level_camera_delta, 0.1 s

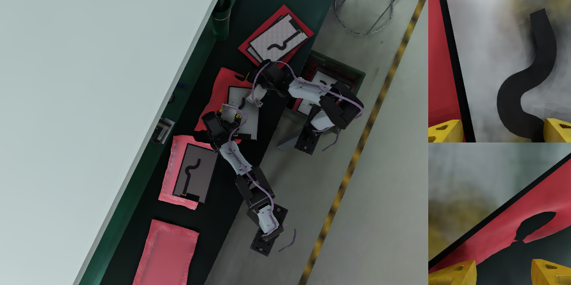R 161 1458 415, -51 82 27, -73 -57 38, 34. L 69 1463 270, 32 69 65, 93 -11 -34, 50. Camera 1486, 0 99 10, 100 0 0

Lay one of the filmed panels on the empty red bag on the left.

R503503495497499497501 L500487499499502497499
